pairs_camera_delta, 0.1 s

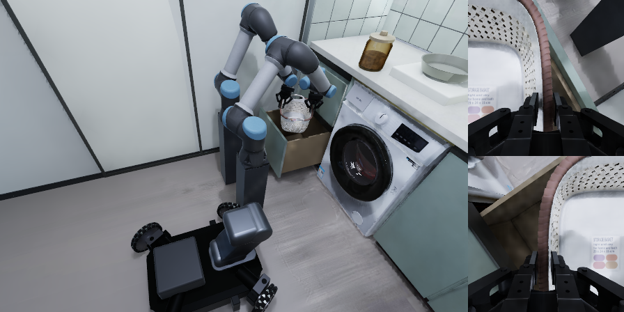R 562 -327 1706, 6 76 65, -97 -11 22, 14. L 349 -370 1753, -20 85 48, -97 -25 4, 16. Camera 1438, 0 -71 -70

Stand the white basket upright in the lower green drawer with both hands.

R: position x=+6 y=+80 z=+77 rotation rx=+0.0 ry=-0.1 rz=+0.0 grip=-14 | L: position x=+6 y=+79 z=+78 rotation rx=-0.1 ry=-0.2 rz=+0.1 grip=-16
